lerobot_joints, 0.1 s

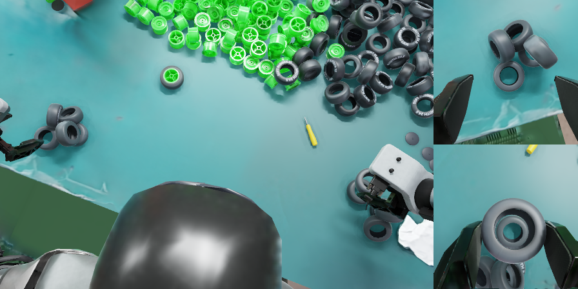R joints -3 -67 -11 -19 12 36 75, 210 -247 102, 18 41 -89, 89 -46 -3, 48. L joints 16 63 43 -1 -14 40 -72, 188 369 105, 49 -26 -84, -46 -89 0, 73. Camera 96 2 722, 21 4 -98, 19 -98 0
{"right_j1.pos": -3.1, "right_j2.pos": -67.4, "right_j3.pos": -10.9, "right_j4.pos": -18.7, "right_j5.pos": 11.7, "right_j6.pos": 35.6, "right_j7.pos": 75.1, "right_grip.pos": 58, "left_j1.pos": 15.7, "left_j2.pos": 63.5, "left_j3.pos": 42.9, "left_j4.pos": -1.3, "left_j5.pos": -13.8, "left_j6.pos": 40.2, "left_j7.pos": -72.1, "left_grip.pos": 89}

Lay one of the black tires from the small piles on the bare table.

{"right_j1.pos": -11.2, "right_j2.pos": -64.6, "right_j3.pos": -1.9, "right_j4.pos": -23.2, "right_j5.pos": 11.7, "right_j6.pos": 41.3, "right_j7.pos": 72.4, "right_grip.pos": 45, "left_j1.pos": 15.7, "left_j2.pos": 63.5, "left_j3.pos": 42.9, "left_j4.pos": -1.3, "left_j5.pos": -13.8, "left_j6.pos": 40.2, "left_j7.pos": -72.1, "left_grip.pos": 89}
